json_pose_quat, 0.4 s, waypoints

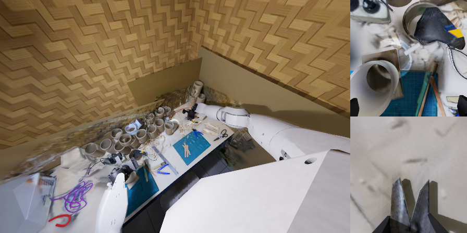R 603 -465 16, 22 24 -94, 72 -69 -1, 31. L 442 213 229, 42 0 -91, 0 -100 0, 89. Base. Head -35 56. Camera 184 14 944, 46 -33 -82, -58 -81 0
{"right": {"position": [0.603, -0.465, 0.016], "rotation": [0.070, -0.908, -0.385, -0.152], "gripper": 0.031}, "left": {"position": [0.442, 0.213, 0.229], "rotation": [0.001, -0.977, 0.000, -0.213], "gripper": 0.089}, "base": [0.000, 0.000, 0.000], "head": [-0.614, 0.970]}

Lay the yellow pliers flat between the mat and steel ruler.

{"right": {"position": [0.590, -0.451, 0.053], "rotation": [0.060, -0.918, -0.359, -0.157], "gripper": 0.000}, "left": {"position": [0.443, 0.213, 0.229], "rotation": [0.000, -0.977, 0.000, -0.213]}, "head": [-0.614, 0.971]}
